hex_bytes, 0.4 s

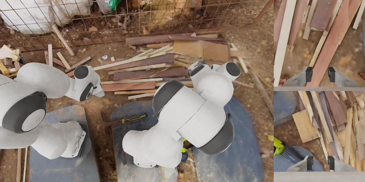R 418 918 244, 1 100 0, 29 0 96, 31. L -253 984 280, 4 100 9, 43 6 -90, 32. Camera 1098, 0 97 23, 100 0 0

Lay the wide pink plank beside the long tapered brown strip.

80080080080080080097B90B9118A3791852AA5961
